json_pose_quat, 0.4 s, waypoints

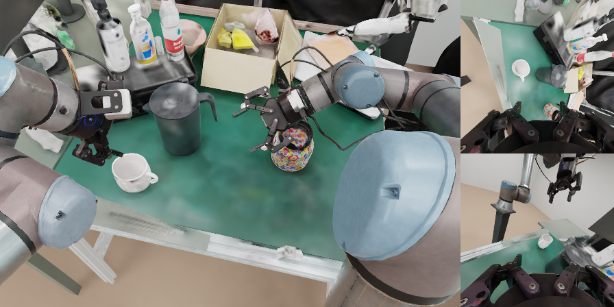R 510 -50 216, -17 84 -51, 78 43 45, 87. L 435 188 318, 41 -34 -84, 78 -35 52, 87. Camera -3 -7 858, 58 -2 -82, -1 -100 1
{"right": {"position": [0.510, -0.050, 0.216], "rotation": [0.285, -0.346, -0.797, -0.406], "gripper": 0.087}, "left": {"position": [0.435, 0.188, 0.318], "rotation": [0.265, 0.817, 0.504, 0.088], "gripper": 0.087}}

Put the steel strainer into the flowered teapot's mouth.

{"right": {"position": [0.484, -0.213, 0.138], "rotation": [0.118, -0.281, -0.925, -0.225], "gripper": 0.088}, "left": {"rotation": [0.266, 0.818, 0.503, 0.088], "gripper": 0.088}}
